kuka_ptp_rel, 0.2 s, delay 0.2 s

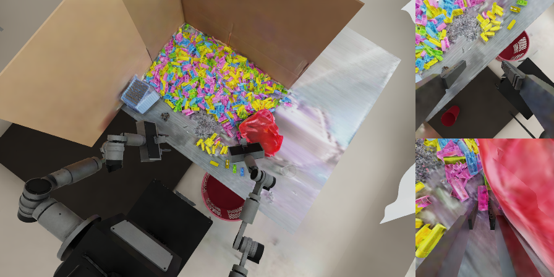R joints 152 -97 -102 -28 31 58 -39, 645 -71 15, 45 44 -78, 69 -72 0, 17. L joints -121 -94 129 -129 -23 128 -14, 405 189 179, 29 -29 -91, -71 -71 0, 60. Camera 391 -46 1232, 13 9 -99, 57 -82 0

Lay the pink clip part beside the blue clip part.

R: PTP_REL {A1 -1.55, A2 0.80, A3 -0.14, A4 -5.17, A5 -0.56, A6 3.26, A7 1.68}
R: GRIP(5.2)
L: GRIP(60.4)
